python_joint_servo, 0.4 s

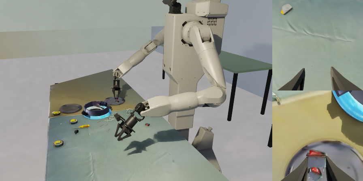R joints -15 -63 48 84 -9 -11 48, 465 -391 73, 11 39 -91, 97 -24 1, 27. L joints -3 42 -10 -92 56 33 -22, 599 459 165, 71 13 -69, 17 -99 -1, 41. Torso joints -100. Base. Camera 796 1673 898, -23 -91 -34, -97 24 0
right.servo_j([-0.264, -1.097, 0.839, 1.464, -0.157, -0.189, 0.846])
right.gripper.move(0.027)
left.servo_j([-0.050, 0.736, -0.169, -1.600, 0.972, 0.584, -0.379])
left.gripper.move(0.041)
torso.move(-0.100)
base.move(0.000, 0.000, 0.000)

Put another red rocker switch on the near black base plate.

right.servo_j([-0.268, -1.097, 0.792, 1.257, -0.241, -0.136, 0.863])
right.gripper.move(0.016)
left.gripper.move(0.042)
